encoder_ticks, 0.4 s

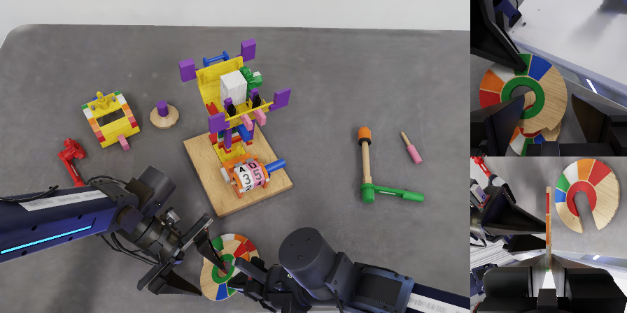R joints 59 65 28 -7 -16 -99, 121 -14 94, 10 73 -67, -23 -64 -73, 5. L joints -34 95 44 -31 55 -66, 137 32 61, -42 -72 -55, -59 68 -44, 57. Camera 8 -2 700, 51 -2 -86, 0 -100 2
2716,2788,2367,1970,1865,923,5,1662,3127,2548,1701,2671,1301,57

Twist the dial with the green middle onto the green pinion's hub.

2714,2788,2367,1967,1869,923,0,1738,3119,2605,1530,2672,1431,58
